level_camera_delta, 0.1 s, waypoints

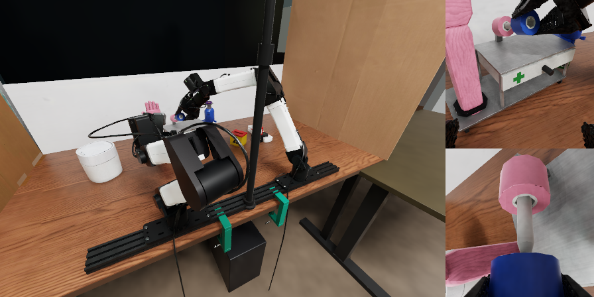R -214 322 852, -70 66 27, 71 67 21, 42. L -227 315 632, 1 21 98, 100 0 -1, 76. Camera 528, 0 51 86, 100 0 0

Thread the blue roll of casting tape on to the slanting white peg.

R498502501499500500489 L500500500500500500501
